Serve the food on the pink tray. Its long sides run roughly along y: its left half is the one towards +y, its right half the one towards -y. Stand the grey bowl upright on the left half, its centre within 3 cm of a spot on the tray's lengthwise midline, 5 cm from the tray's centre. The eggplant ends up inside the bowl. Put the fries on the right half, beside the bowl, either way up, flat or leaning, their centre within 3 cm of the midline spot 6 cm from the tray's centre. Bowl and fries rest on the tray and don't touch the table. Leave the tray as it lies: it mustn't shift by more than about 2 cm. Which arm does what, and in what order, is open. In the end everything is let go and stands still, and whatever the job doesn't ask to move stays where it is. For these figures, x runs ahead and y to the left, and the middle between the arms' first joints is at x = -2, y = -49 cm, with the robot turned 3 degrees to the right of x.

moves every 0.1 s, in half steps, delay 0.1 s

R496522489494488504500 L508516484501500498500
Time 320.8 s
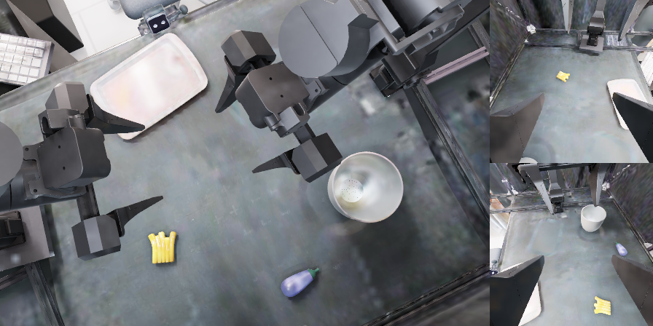C583 R471610264573566520529497404087 L496617270432563462451500587086

R493544477487474509500 L517528468502500496500
R487574458477456516500 L531554444503500493495
R480594448470444521500 L541570429504500491495
R480608439467438522493 L546580418505500489493
R479608443467434522493 L546578418505500489500
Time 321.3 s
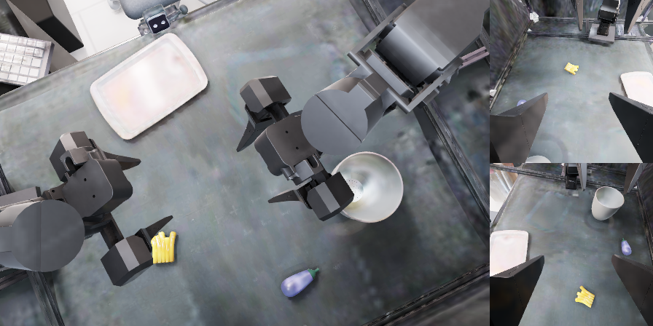C583 R467628255553579531563487423081 L504630257436568464450500587080

R479608441469434523500 L546578418505498489494
R478606440468436525500 L544578417505498489500
R478606439466436524495 L546578418505500489495
R478606439467436522495 L547578416505500489500
R480602439470438521500 L546578418505500489495
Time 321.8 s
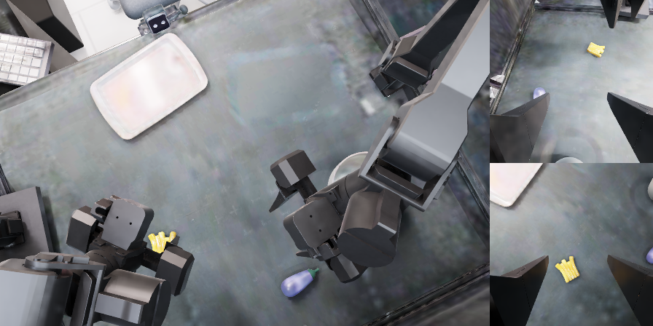C583 R460656241518594528596489474074 L515650236443576467450500587069

R482598440470440521500 L547576416504498491500
R486572455477456516500 L543572419504498491495
R490548471486470511500 L542570422504498491500
R495522487493488505500 L532550442503500493500
R498506495 L521534461
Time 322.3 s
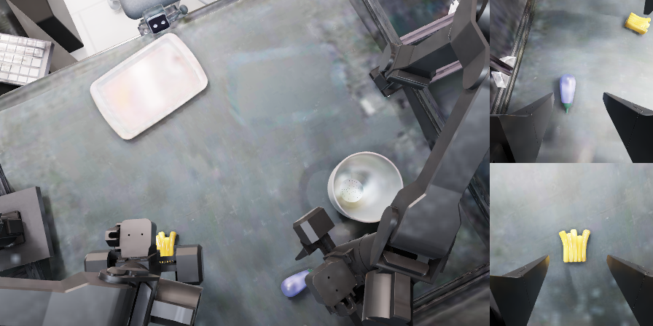C583 R456672231498599516600500510074 L527669217450581471449500586064

L509512482
L503502495
hold
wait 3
L489520495508502488500
L480544490516506476500
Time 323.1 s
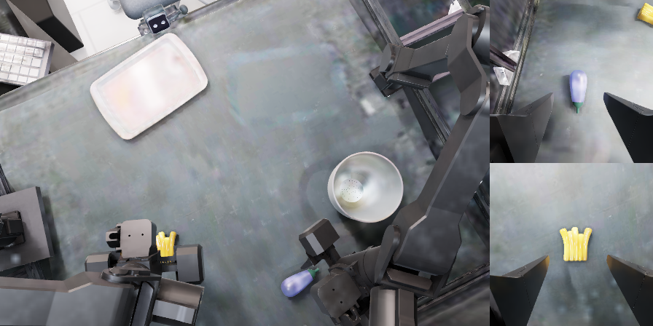C583 R456672231499599515600500510074 L527671216451583473450499586064

L478560490514506480500
L484564488507502490500
L489550490
L492534494
L496516498500500500460
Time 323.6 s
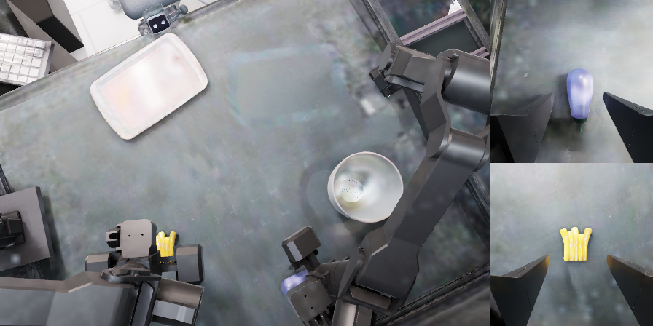C583 R456672231499599515600500510074 L523684214459589479452498588064

L497506501500500500460
L502502501500500500462
L502502501500500500483
L500500500500500500488
L500500500500500500488
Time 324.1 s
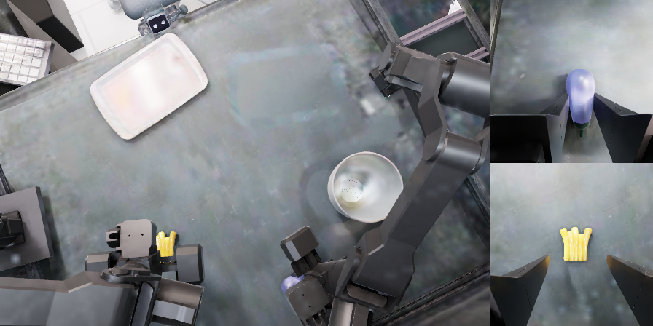C583 R456672231499599515600500510074 L523685214459589479452498588024

L500500500500500500488
L502480501
L500456500
L500438500
L500434500
L502460501
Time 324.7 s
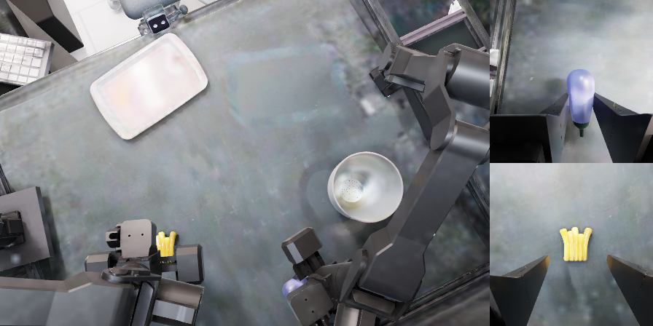C583 R456672231499599515600500510074 L523675214459589480452498588024

L500486500
hold
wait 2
L512490517504496495490
L523478535506492492490
L542460560511486486490
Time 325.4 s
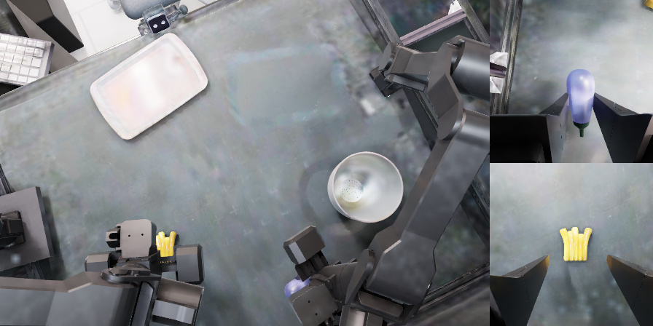C583 R456672231499599515600500510074 L526670218463591481449498586024

L551448578516482481490
L557438589517480479490
L558440592518478480490
L558442592518480480490
L560444593519480478490
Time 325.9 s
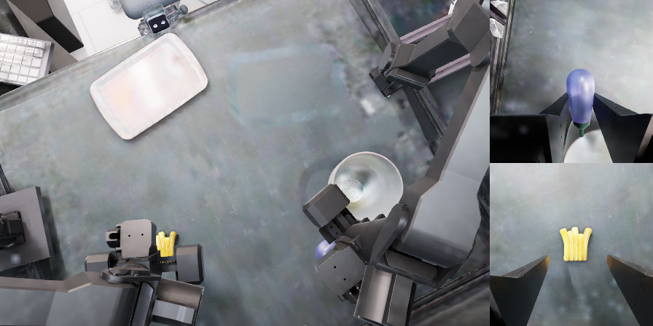C583 R456672231499599515600500510074 L538656238481598489436496576024

L560460591518480477490
L560474591517480479490
L544488570511486486490
L530496548507492490490
L514500522504496495490
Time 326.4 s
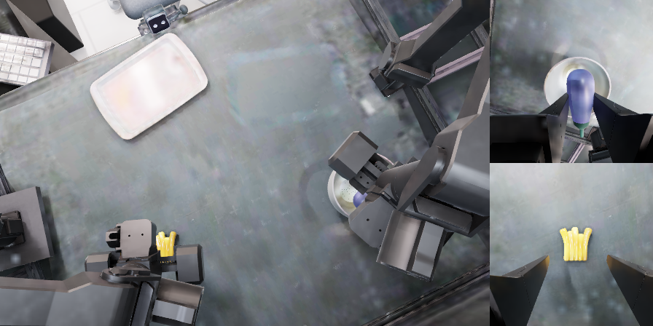C583 R456672231499599515600500510074 L550649258497600500426498567024

L505500507
hold
hold
hold
L500522500
L500542500
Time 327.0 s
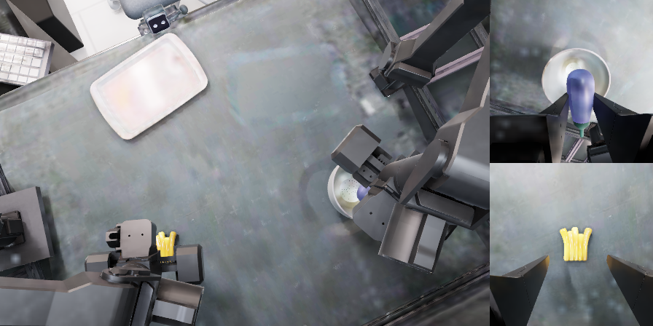C583 R456672231499599515600500510074 L551650258497600500425497567024

L500562500
L499568497
L501572498
L501572498
L501564498
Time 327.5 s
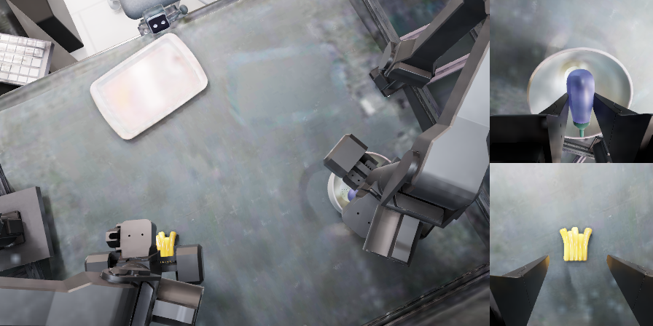C583 R456672231499599515600500510074 L551667258497600500425497566024

L500554500
L500538500
L500526500
L500514500500500500520
L499508502500500500520
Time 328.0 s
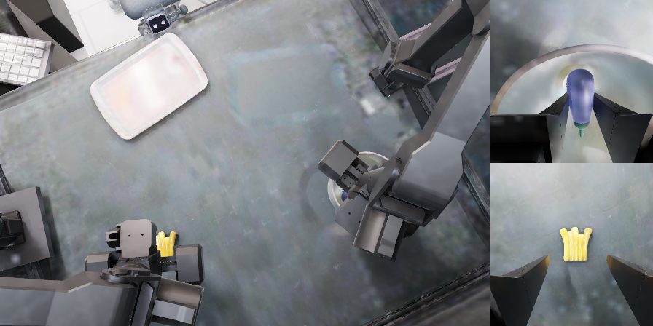C583 R456672231499599515600500510074 L551675258497600500425497566028

L500502500500498500515
hold
hold
hold
R500522500 L500474500
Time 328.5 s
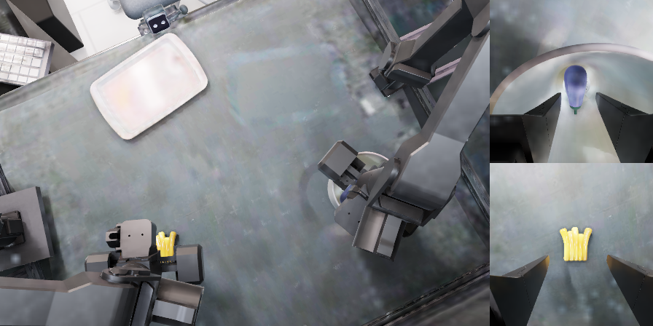C583 R456672231499599515600500510074 L551676258497600500425497566044

R497544501500502500500 L500450500
R496556503 L500424500
R500554504 L501410503
R501540503 L495418511496502503500
R501528503 L489434519495504502500
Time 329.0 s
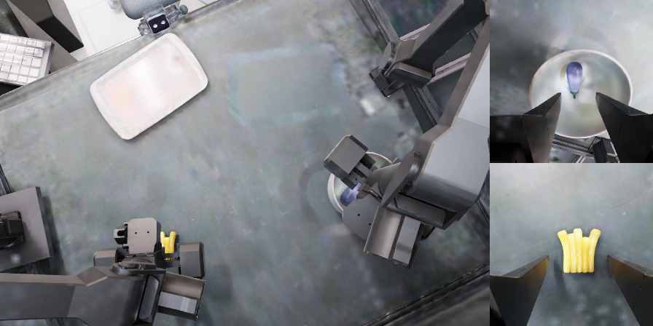C583 R456684232499599515600500508074 L551658258497600500425498566044

R501512503500500500460 L470464539488508507500
R499504502502500501460 L455484556481512511500
R500500500500500500466 L458498555484512510500
R502500501500500500485 L467500542488510507500
R499500502500500500487 L483500521494504504500
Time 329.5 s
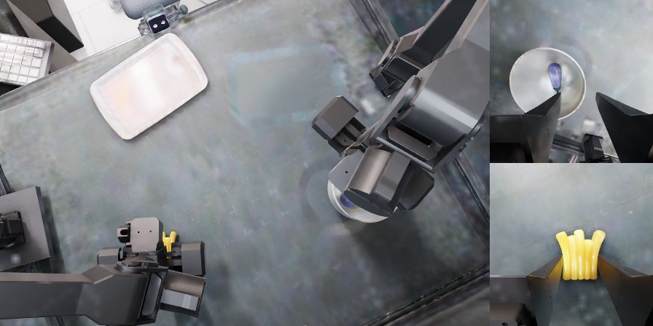C583 R456685232499599516600500508040 L542653269489599488431501572044

R502498501500500500487 L495502506
R500500500500500500487
hold
R499478502
R500456500
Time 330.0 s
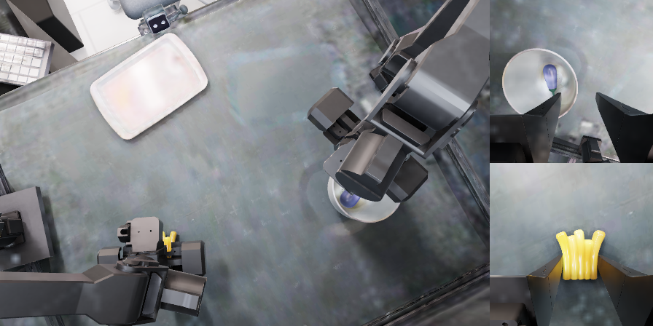C583 R456684232499599515600499508040 L541653270489599488432501573044

R501440498
R498436499
R500460500
R500486500
hold
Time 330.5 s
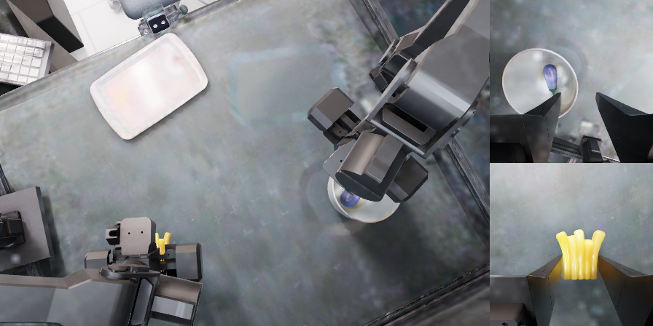C583 R455673232498599516600500508040 L541654270489599488432502573044

hold
R494500526
R485500555
R475500594
R470500619
R465500632503500499490
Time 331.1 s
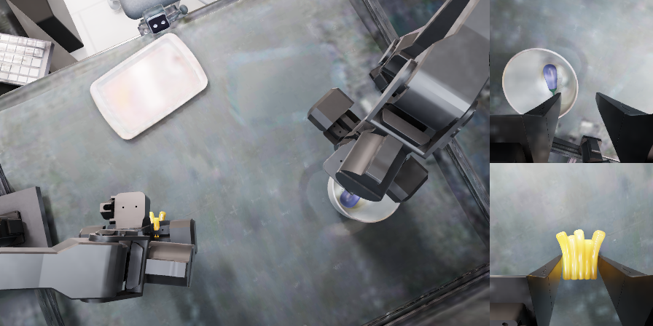C583 R450673252498599515600500509040 L541654270489599488432502573044

R466498630
R466496630
R465498632
R465496632502500501490
R465496632
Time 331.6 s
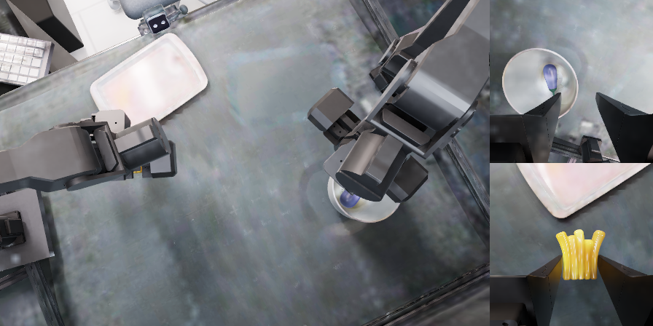C583 R441673285498599515600500509040 L541654270489599488432502573044

R470496623
R471496615
R480506588
R485518564
R492542530
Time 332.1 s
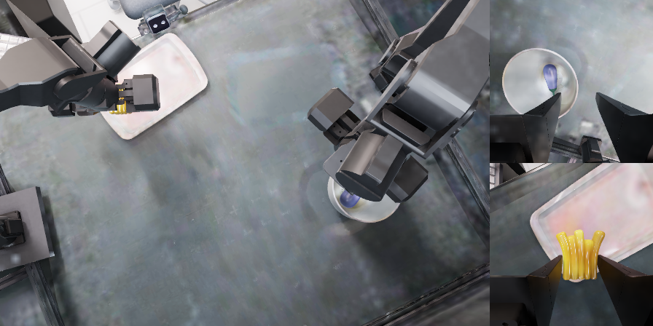C583 R436674306498599515600501508040 L541654270489599488432502573044

R500556513
R500550500
R501532498
R500516500502500501519
R502508501503500499519
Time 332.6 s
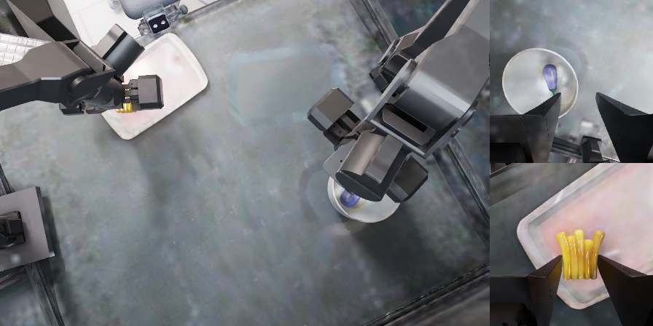C583 R435684308499599515600500508043 L541654270489599488432502573044

R502502501500500500515
hold
hold
hold
hold
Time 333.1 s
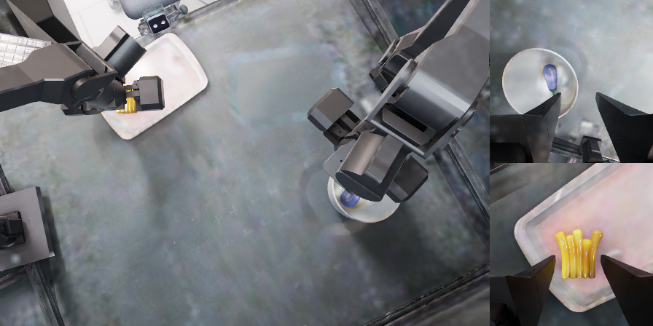C583 R435684308498599515600501508058 L541654270489599488432502573044

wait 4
R500472500 L501522498
R500444500 L500542496
R493422492504504497500 L498556495
R483414481505506494500 L496558494
R464418456510516489507 L497546496
R446428432513524486507 L498530499
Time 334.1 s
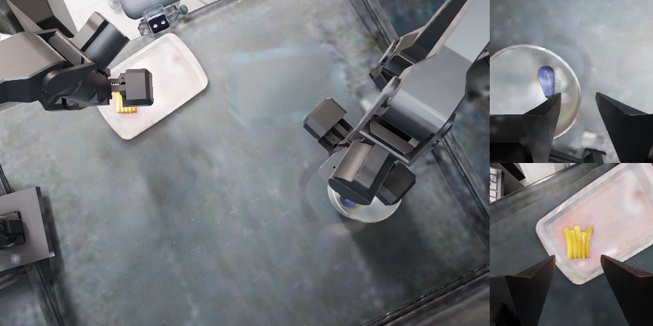C583 R432666304503598519600496504060 L541665269489599487431502573044

R436434421515528483509 L500514500500500500460
R434432420516528481505 L500506500500500500460
R449448440511522486506 L500502500500500500471
R466464459508514493500 L500502500500500500493
R485484480504506497500
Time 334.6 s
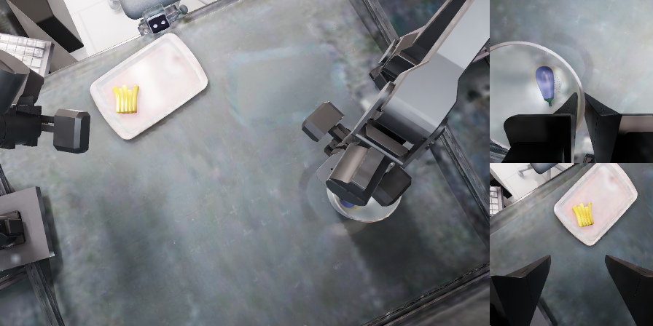C583 R419651287521594527597484482071 L541667269489598487431502573004

R495494493
hold
hold
L500478500
L500456500
L498438499
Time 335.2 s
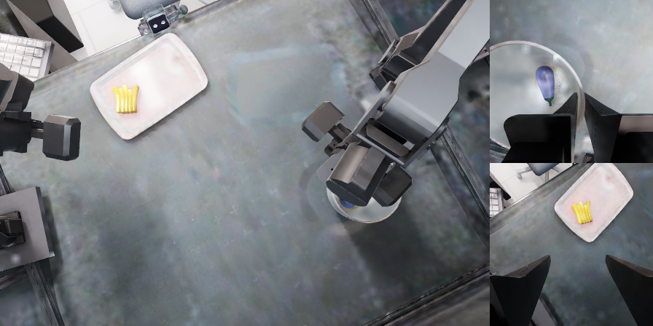C583 R419650287521594527597484482071 L541662269489599487431502573004

L502434501
L500458500
L500486500
hold
hold
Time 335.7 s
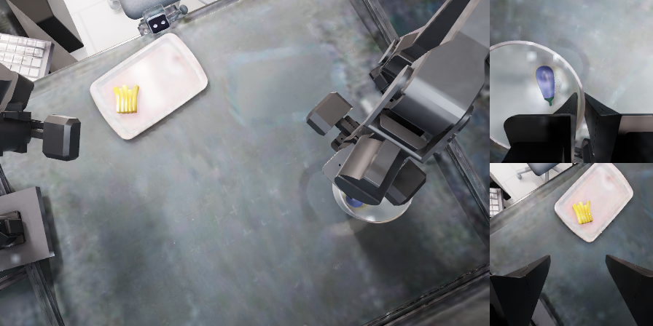C583 R419650287521594527597484482071 L541655269489599487431502573004

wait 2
L478498518500512500496
L457498535500524500496
L429498561500540500496
L412498577499550502496
L402498588499558502496
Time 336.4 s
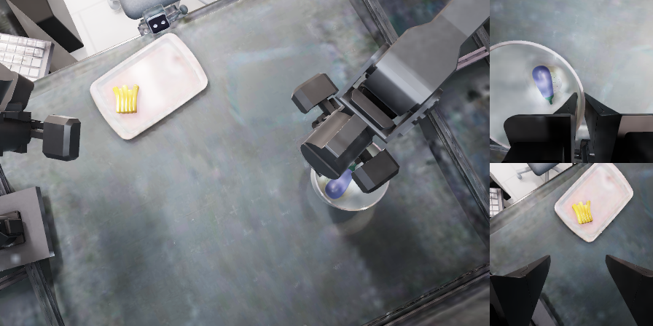C583 R419650287521594527597484482071 L528655280486599490452502588004

L401496586500558500496
L399496587500558500496
L400496587500556500496
L402496588499558502496
L400496587499558502496
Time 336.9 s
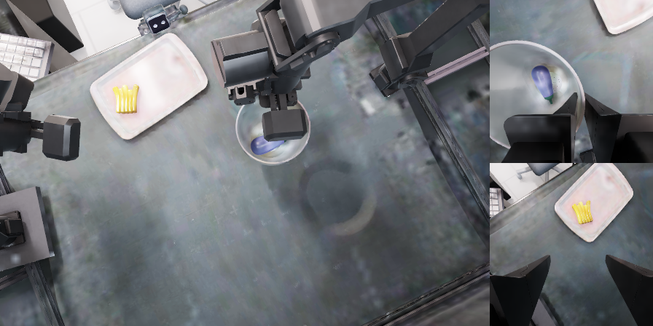C583 R419650287521594527597484482071 L504655301483599498500502600004

L400496587499558502496
L400496587499558502496
L403494587500558500496
L403494587498558499496
L417496576497550501496
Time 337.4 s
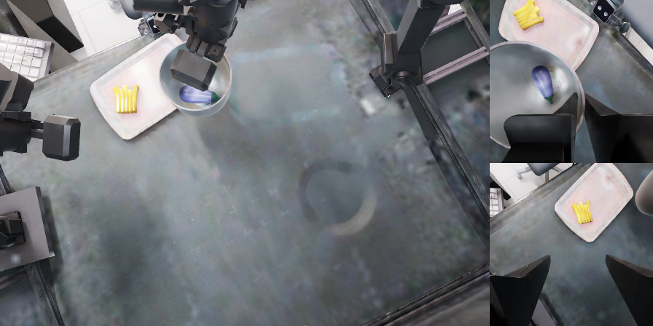C583 R419650287521594527597484482071 L476654324484598507553502585004

L430496562499542502496
L455516538500526500496
L470536526500518500496
L486546511500508500496
L494546504
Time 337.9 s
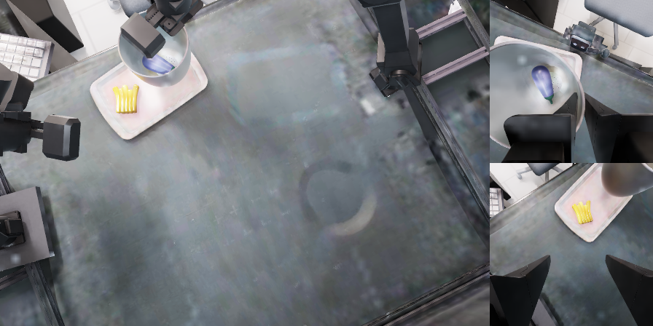C583 R419650287521594527597484482071 L467660331486598510567502574004

L500536500
L500526500
L500514500500500500524
L500508500500500500524
L500502500500500500520
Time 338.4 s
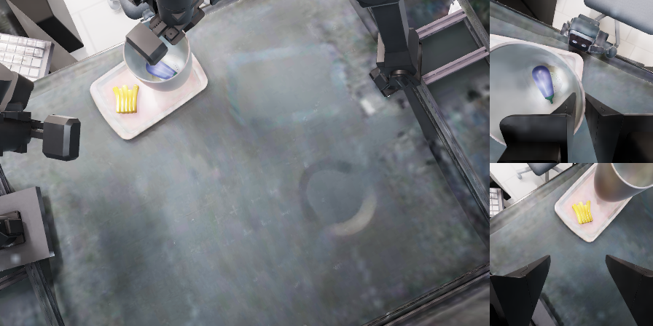C583 R419650287521594527597484482071 L467666331486598510568502574029

hold
hold
hold
L500472500
L502448501
L512432499
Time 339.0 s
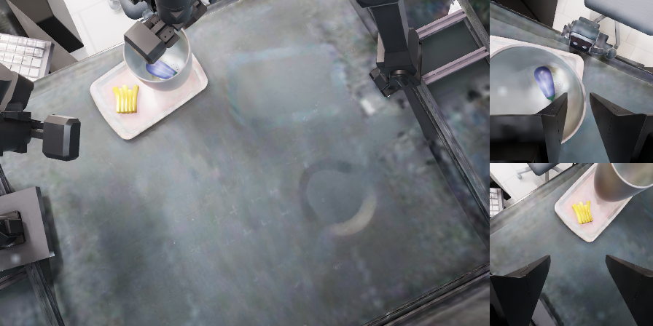C583 R419650287521594527597484482071 L468660331486598510568502574028

L524432496499498502500
L550448493499494511518
L575464487501490516518
L596474484501488521526
L605474484500488522516
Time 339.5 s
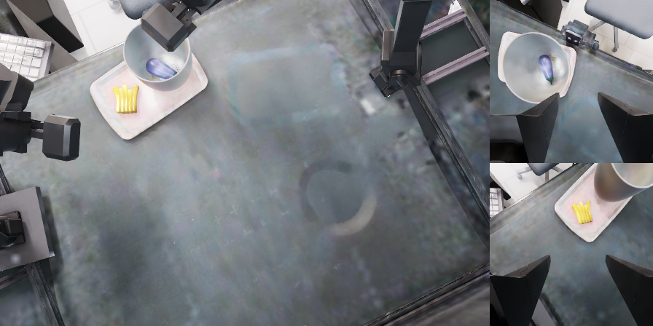C583 R419650287521594527597484482071 L484648329473596510562509578061

L584480487500490518516
L558486490499494511505
L527494495499498506500
L508500497
hold
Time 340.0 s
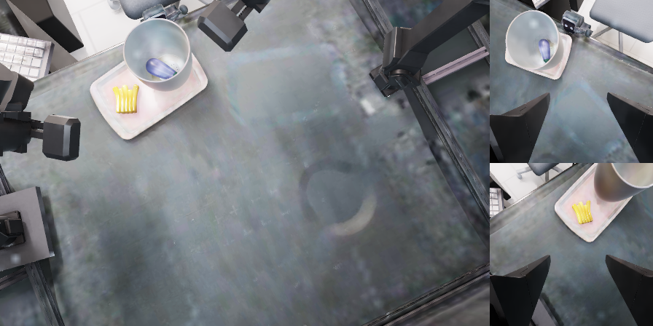C583 R419650287521594527597484482071 L494645328465593508558515580072

hold
hold
hold
hold
hold
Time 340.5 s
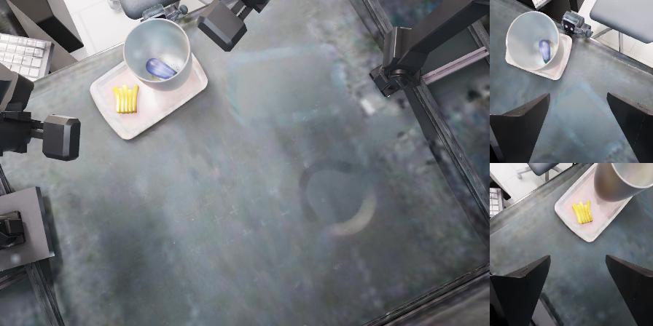C583 R419650287521594527597484482071 L494645328465593508558515580072

hold
hold
hold
hold
hold
